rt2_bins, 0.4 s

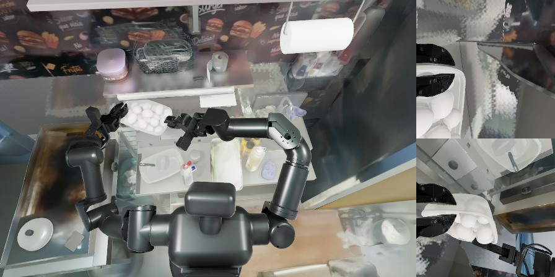R 504 194 429, 40 74 -55, 16 53 83, 17. L 603 425 424, 92 -34 -21, -32 -94 12, 14. Camera -89 23 1362, 47 -2 -88, -1 -100 2

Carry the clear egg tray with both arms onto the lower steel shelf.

0 174 136 123 124 103 113 255 151 145 122 128 128 156 255
